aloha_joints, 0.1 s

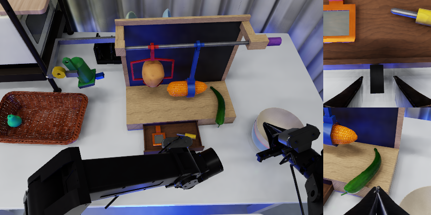R joints -25 39 26 -13 -42 -19, 270 -305 184, 89 31 -35, 33 -94 0, 0. L joints -68 122 87 -42 -34 -68, 247 -72 27, 57 3 -82, 6 -100 0, 29. Camera -4 -4 699, 55 -4 -84, -3 -100 3
[-1.193, 2.130, 1.511, -0.738, -0.596, -1.190, 0.33, -0.442, 0.677, 0.449, -0.231, -0.724, -0.324, 0.00]

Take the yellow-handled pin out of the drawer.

[-1.187, 2.082, 1.591, -0.866, -0.601, -1.194, 0.34, -0.442, 0.677, 0.449, -0.231, -0.724, -0.324, 0.00]
